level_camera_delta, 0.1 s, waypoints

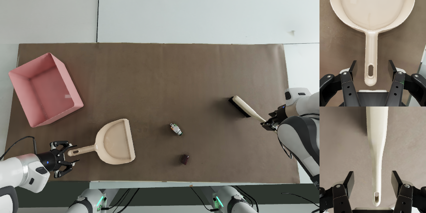R 517 641 11, 12 98 -14, 71 1 71, 62. L -386 637 -142, 27 96 4, 24 -3 -97, 62. Camera 756, 0 99 12, 100 0 0

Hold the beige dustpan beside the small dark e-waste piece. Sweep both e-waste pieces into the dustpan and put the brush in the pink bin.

R504500499502499499499 L508497501504502496499
